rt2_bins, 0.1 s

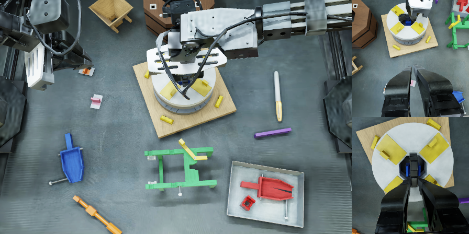R 61 -24 110, 17 3 -98, 11 -99 -1, 12. L 45 168 205, 10 -67 -74, -99 -15 0, 3. Camera -247 -8 722, 33 1 -94, 0 -100 0

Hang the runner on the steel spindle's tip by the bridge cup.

0 128 128 126 128 128 128 255 128 128 128 128 128 128 248
